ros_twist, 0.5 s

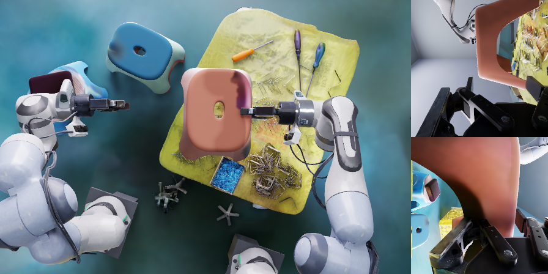R 524 -39 295, -31 95 0, 3 2 100, 47. L 422 322 275, 35 -94 0, 0 0 -100, 84. Camera 410 51 1592, 0 0 -100, 33 -94 0

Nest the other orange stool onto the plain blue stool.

right_twist: {linear: {x: -0.006, y: 0.033, z: -0.026}, angular: {x: 0.00, y: 0.00, z: 0.07}}
right_gripper: {position: 0.006}
left_twist: {linear: {x: 0.000, y: 0.000, z: 0.000}, angular: {x: 0.00, y: 0.00, z: 0.00}}
left_gripper: {position: 0.084}
